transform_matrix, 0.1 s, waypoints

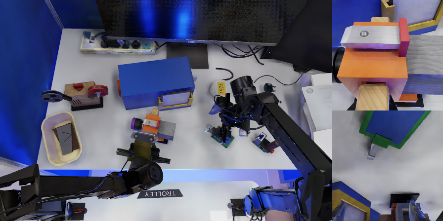R 269 -180 80, 9 43 -90, -98 21 0, 63. L 216 31 58, 84 -20 -50, -23 -97 2, 24. Camera 7 -2 856, 37 -3 -93, -2 -100 3
right matrix: -0.191 -0.977 0.093 0.269 -0.880 0.213 0.425 -0.180 -0.435 0.000 -0.900 0.080; gripper: 0.063
left matrix: 0.486 -0.227 0.844 0.216 -0.098 -0.974 -0.205 0.031 0.869 0.017 -0.495 0.058; gripper: 0.024

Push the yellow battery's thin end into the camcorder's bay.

right matrix: -0.171 -0.982 0.086 0.275 -0.879 0.191 0.436 -0.214 -0.445 -0.001 -0.896 0.078; gripper: 0.064
left matrix: 0.486 -0.228 0.844 0.216 -0.097 -0.973 -0.207 0.030 0.869 0.018 -0.495 0.058; gripper: 0.000
